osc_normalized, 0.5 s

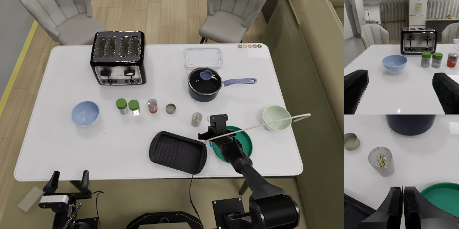R 368 -245 106, 67 8 -74, 8 -100 -4, 1. L 186 296 185, 100 -1 -7, -1 -100 -5, 82. Camera 5 -46 975, 45 -3 -89, -6 -100 1

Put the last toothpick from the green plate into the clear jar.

[0.058, 0.097, 0.021, -0.021, -0.127, 0.100, 1.00, 0.000, 0.000, 0.000, 0.000, 0.000, 0.000, -1.00]
